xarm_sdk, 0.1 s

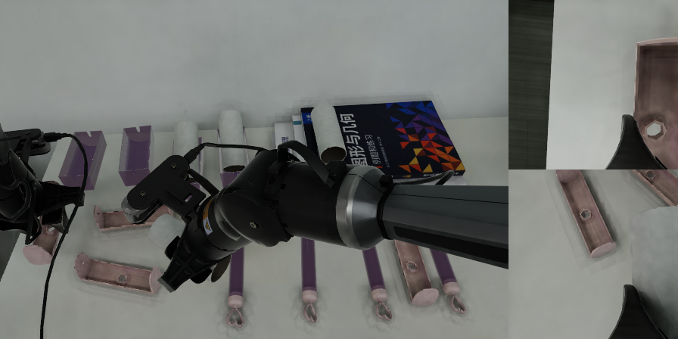R 300 125 106, 30 44 -85, 82 -58 0, 39. L 371 345 66, 17 2 -99, 11 -99 0, 32. Camera 12 29 565, 67 3 -74, -1 -100 -4
right.set_servo_cartesian([300.4, 125.0, 106.4, -179.8, -32.2, 54.7])
right.set_gripper_position(332)
left.set_servo_cartesian([370.6, 345.5, 65.8, 179.9, -9.5, 6.5])
left.set_gripper_position(269)

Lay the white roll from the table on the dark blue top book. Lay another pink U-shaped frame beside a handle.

right.set_servo_cartesian([333.9, 98.9, 120.1, -179.9, -33.2, 49.7])
right.set_gripper_position(276)
left.set_servo_cartesian([371.3, 342.8, 66.9, 180.0, -9.7, 6.4])
left.set_gripper_position(212)
